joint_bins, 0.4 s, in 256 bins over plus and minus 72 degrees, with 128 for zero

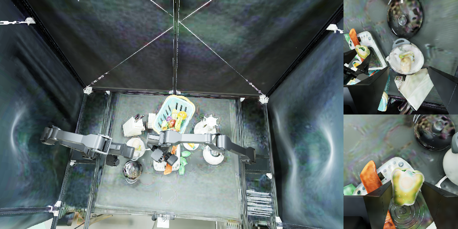R joints -13 135 121 -61 -20 -54, -22 57 72, -32 26 -91, 61 79 0, 42. L joints -2 62 57 -68 -11 96, -3 244 155, 14 -31 -94, 25 93 -26, 69. Camera -264 -28 1331, 38 2 -93, 3 -100 -1

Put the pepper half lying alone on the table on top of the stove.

129 129 123 134 128 129 81 128 128 128 128 128 128 206
